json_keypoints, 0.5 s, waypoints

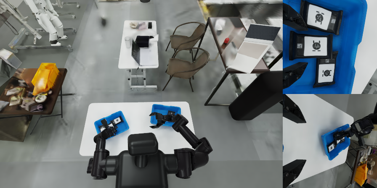R 430 -71 237, 13 76 -63, 98 0 21, 96. L 425 316 37, 39 6 -92, 50 -85 15, 87. Camera -114 -18 1574, 54 1 -84, -1 -100 -2
{"right": {"points": [414.0, -162.0, 313.0, 373.3, -70.8, 224.7, 486.9, -70.7, 248.9]}, "left": {"points": [378.8, 308.0, 147.2, 452.3, 269.9, 45.0, 398.4, 361.5, 28.7]}}

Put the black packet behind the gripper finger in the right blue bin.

{"right": {"points": [414.0, -161.9, 313.1, 373.3, -70.7, 224.8, 487.1, -70.6, 249.1]}, "left": {"points": [383.9, 309.9, 136.8, 446.2, 291.8, 31.1, 415.2, 345.0, 22.1]}}
